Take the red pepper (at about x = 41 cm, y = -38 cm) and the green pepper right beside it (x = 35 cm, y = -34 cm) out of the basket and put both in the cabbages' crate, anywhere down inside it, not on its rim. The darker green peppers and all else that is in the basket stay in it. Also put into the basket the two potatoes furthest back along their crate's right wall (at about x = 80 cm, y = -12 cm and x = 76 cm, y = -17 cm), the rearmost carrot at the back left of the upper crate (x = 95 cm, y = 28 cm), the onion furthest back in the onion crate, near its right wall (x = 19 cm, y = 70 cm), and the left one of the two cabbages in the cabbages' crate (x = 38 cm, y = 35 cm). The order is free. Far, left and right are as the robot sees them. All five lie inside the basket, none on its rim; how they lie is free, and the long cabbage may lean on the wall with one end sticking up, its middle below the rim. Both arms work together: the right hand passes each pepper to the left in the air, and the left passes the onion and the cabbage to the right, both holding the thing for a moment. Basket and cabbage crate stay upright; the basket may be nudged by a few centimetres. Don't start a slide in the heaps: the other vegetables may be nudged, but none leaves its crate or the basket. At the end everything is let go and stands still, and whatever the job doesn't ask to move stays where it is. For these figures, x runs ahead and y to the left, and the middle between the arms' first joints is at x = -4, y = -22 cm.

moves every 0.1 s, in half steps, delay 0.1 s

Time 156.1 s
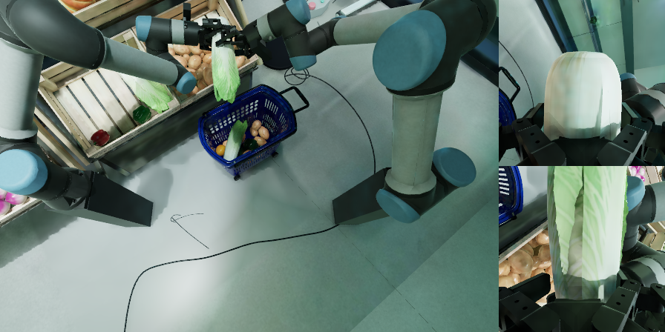C571 R478678421419558504443421480073 L486676434596524511526405482085

R498496496 L502498498
R498496496 L502498498
R498496498 L502498498
R498496496 L502498498
R498496496 L502498498
R498496498 L490494497
R498496498 L477492494
R498496498 L478492496
L476492498
L472490498
L464488497
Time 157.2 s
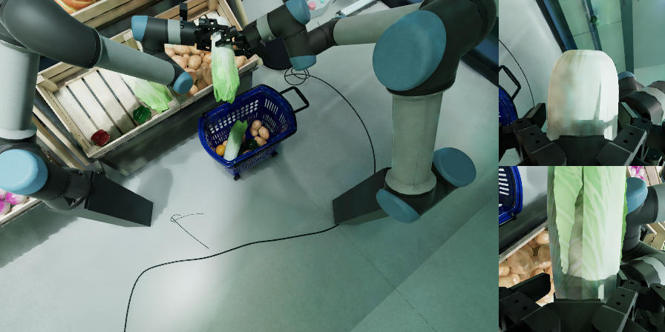C571 R477678421418558504443421480073 L482674433596524511526405482085

L464488499
L464488499
L472490500
L456474498
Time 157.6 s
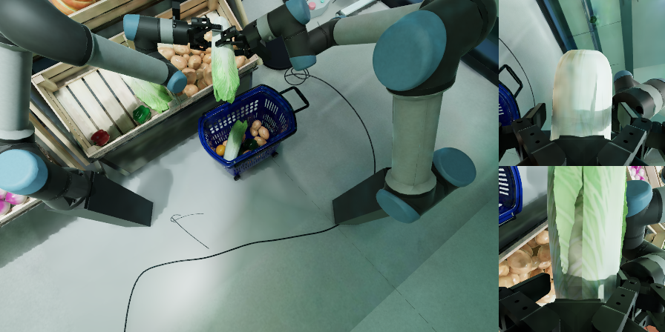C571 R477678421418558504443421480072 L476673432596524511526405482085

L436458498
L429450496
L440458497
L466476499
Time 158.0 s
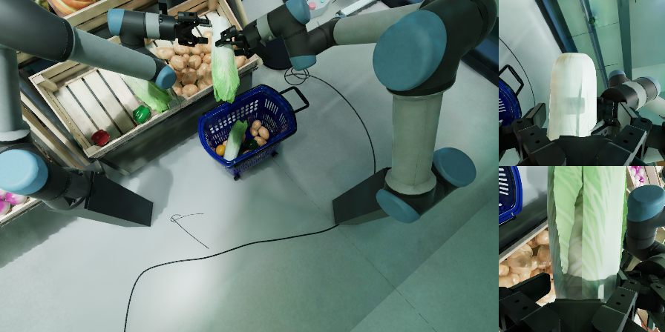C571 R477678421418558504443421480072 L466666431597524511526405482085

L482490502
L494498503
L494500503
L496500502
L496500502
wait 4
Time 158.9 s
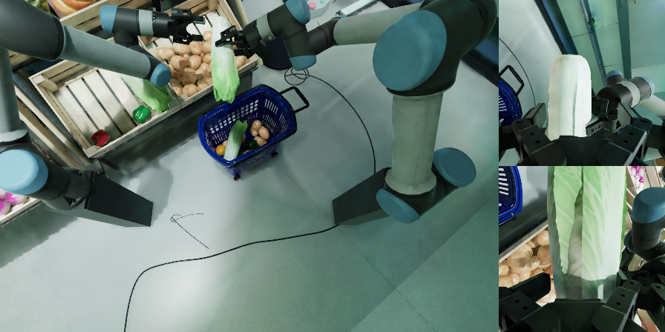C571 R477678421418558504443421480072 L464665431596524511526405482085

R500526502492504495490
R505598506468514481490
R514694503441528463490
R531778489417540445490
R553822465408550432490
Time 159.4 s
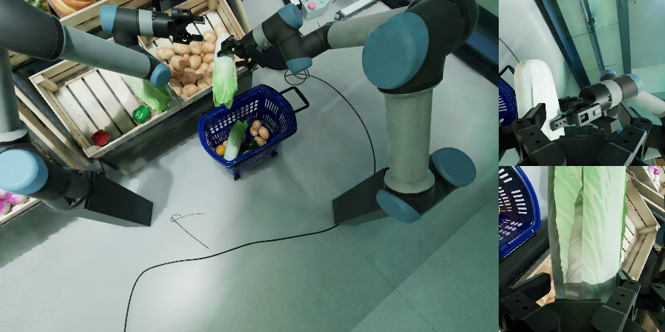C571 R480706421431572495428432512072 L464665431596524511526405482085

R541716468440532453490
R556706451445532449490
R568702434445532445490
R587732416438540433490
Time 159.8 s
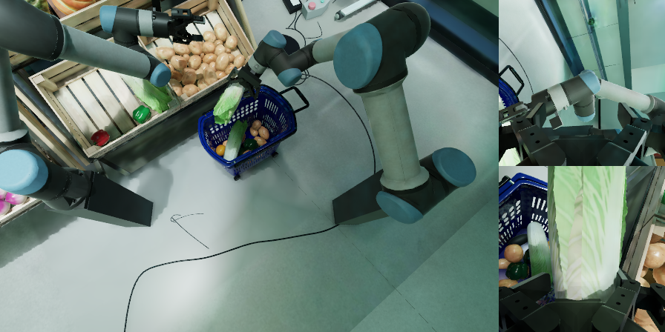C571 R490748412457586474418475551072 L464665431596524511526405482085

R563648438460526455490
R531570469482512478490
R511524491493502495490
R504510496
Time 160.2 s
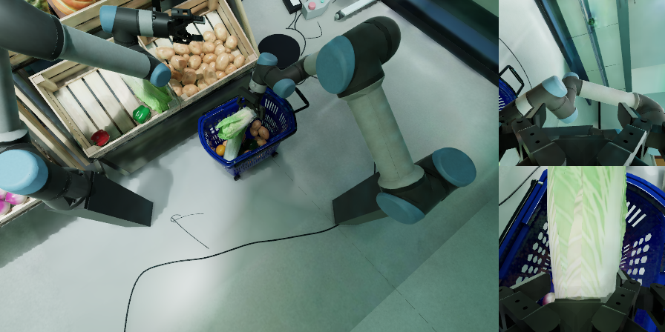C571 R497766405470588463422500563072 L464665431596524511526405482085

R504508496
R504508496
R504508498
R504506498
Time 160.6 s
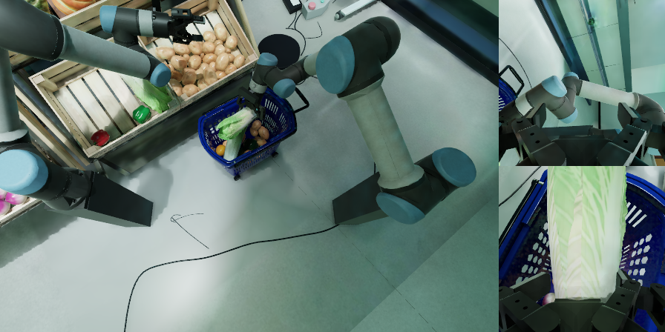C571 R498766405470588463422500562072 L464665431596524511526405482085

R502504498
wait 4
R503526506499500494490
R512590517494502482490
R526672524489502469490
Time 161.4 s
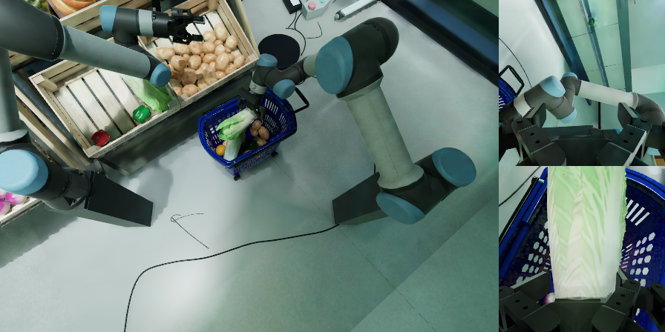C571 R498772406474589462422504563072 L464665431596524511526405482085

R546732518484502459490
R560748503484500457490
R565722486485500461490
R551652483490500473490
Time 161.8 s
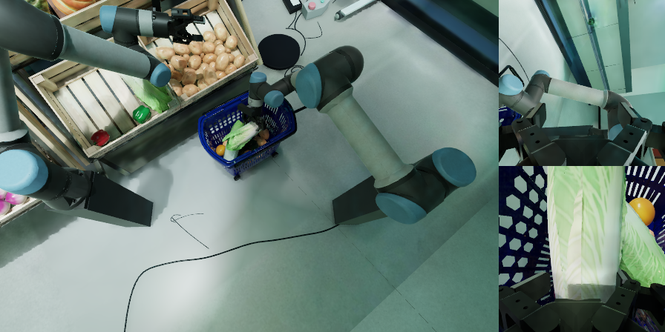C571 R508814407496588453427529561073 L464665431596524511526405482085

R525568490495500486490
R506516497
hold
hold
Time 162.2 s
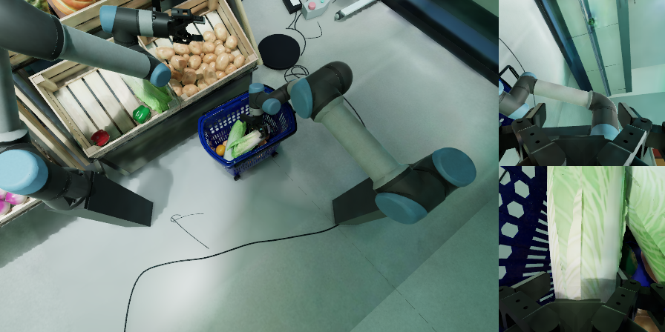C571 R512823406502587451429535561073 L464665431596524511526405482085

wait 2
R500508496498498502490
R503520492498496504490
R505530488497494506490
R505532490497494506490
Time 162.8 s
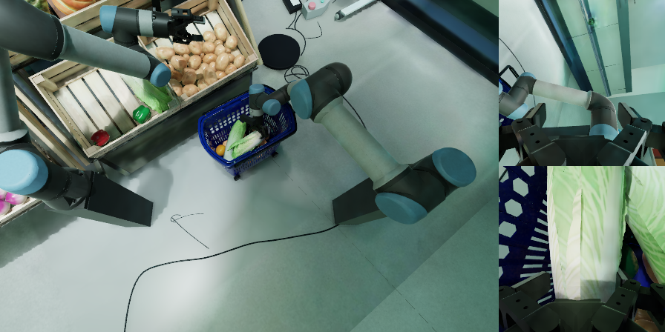C571 R512826405501587450427534559073 L464665431596524511526405482085

R505532490497494506490
R505524492496496504490
R505518493
R504516496
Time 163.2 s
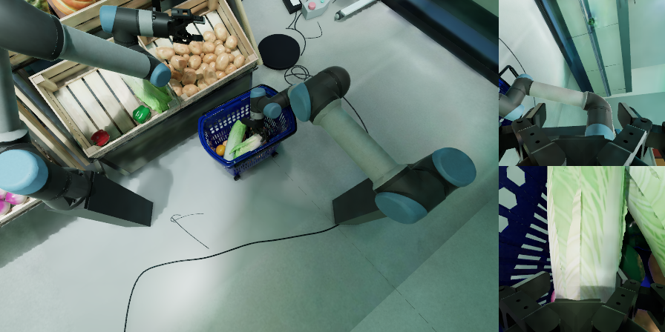C571 R513830403500586449424534556073 L464665431596524511526405482085

R504518496
R504518496
R504510498500500502514
R502504498500500502512
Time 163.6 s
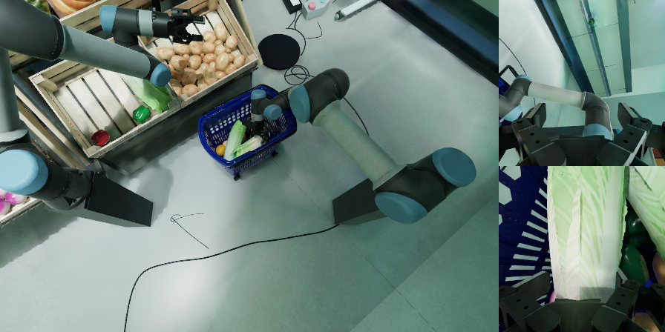C571 R513833402500586448424534556073 L464665431596524511526405482085

R500500500500500502512
R500496500500500500510
R497468512
R494442525
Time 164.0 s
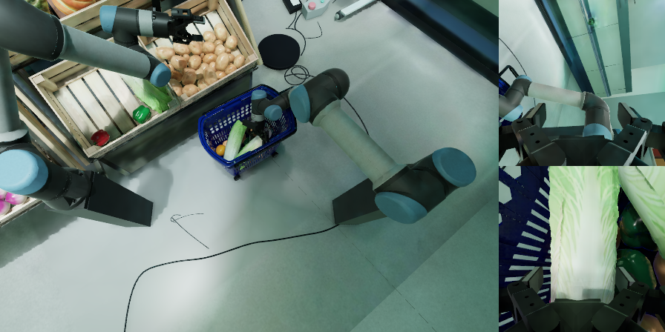C571 R513832402500586448424534556084 L464665431596524511526405482085

R491406531
R492390525
R495374514
R499370510
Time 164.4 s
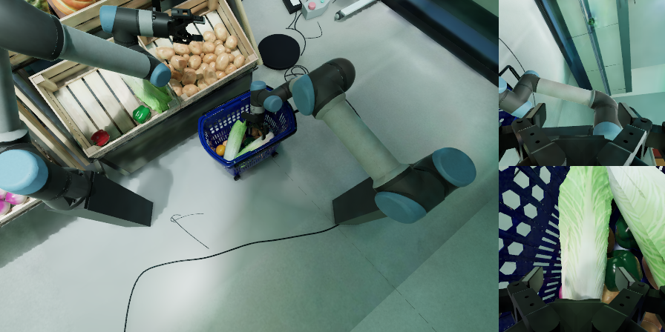C571 R512814406500585448424534556084 L464665431596524511526405482085

R501366506
R503366506
R516368503
R530370499
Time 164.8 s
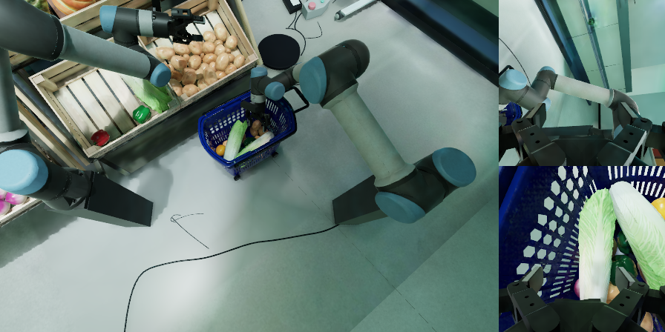C571 R513791406500585448424534556084 L464665431596524511526405482085

R552378497
R566388494
R582398495
R588402492
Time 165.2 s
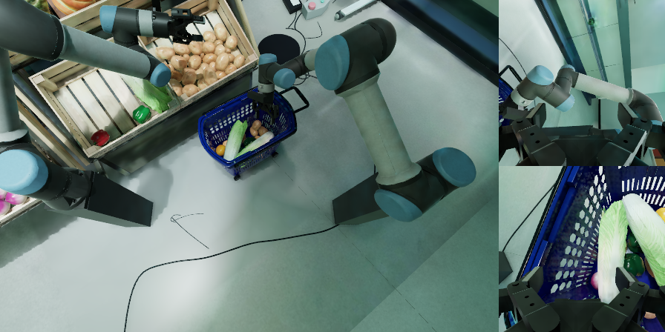C571 R524771404500585448424534556084 L464665431596524511526405482085

R592406492
R592406492
R592406492
R594406492
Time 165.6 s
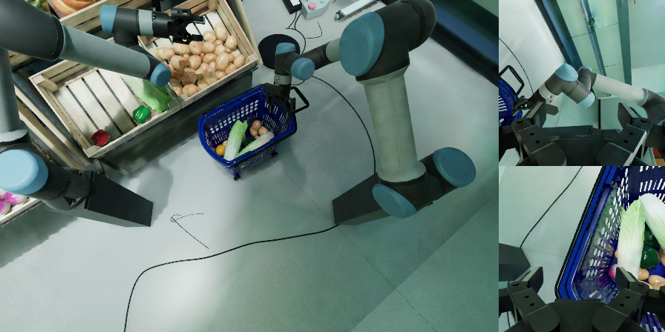C571 R541754402500585448424534556084 L464665431596524511526405482085

R593408490
R593408490
R591408490
R593408490
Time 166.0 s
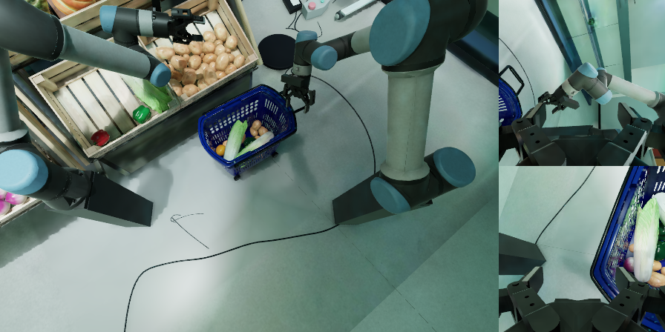C571 R558738400500585448424534556084 L464665431596524511526405482085

R593408490
R593408488
R583416489
R574426491
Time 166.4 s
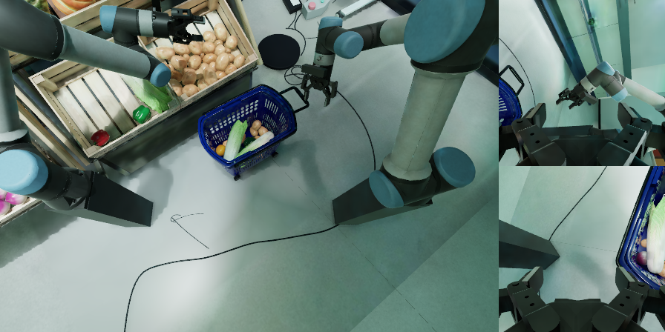C571 R574722398499586448424533556084 L464665431596524511526405482085

R544458496
R518482498
hold
hold
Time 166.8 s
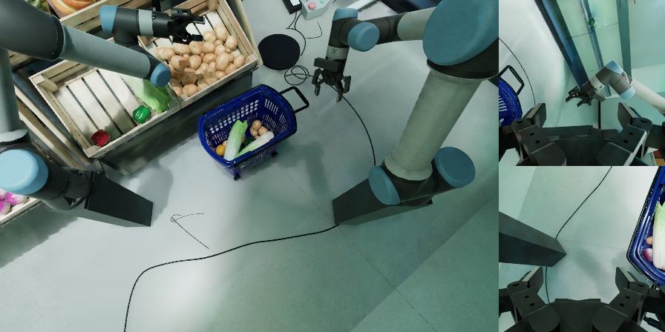C571 R580717397499586448424533556084 L464664431596524511526405482085

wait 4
L503502506
L508510519500498504500
L518522543501494510500
L528536566501490516500
L534550585502488520500
L539562599504488524500
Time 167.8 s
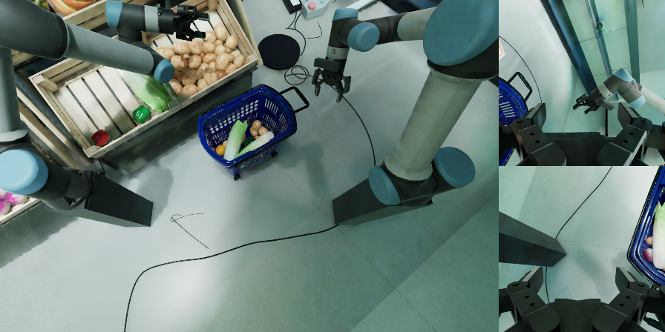C571 R579717397499586448424533556084 L468669442593532516534408482085

L540572611504488528500
L537582619505486534500
L531590624503486538500
L525594624504486542500
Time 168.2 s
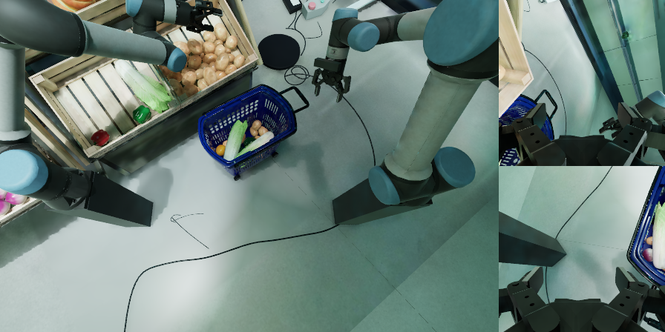C571 R579717397499586448424533556084 L474683463583549525554417484085

L519598621504490544500
L508600614506492548500
L499600606504494550500
L489596597505496552500
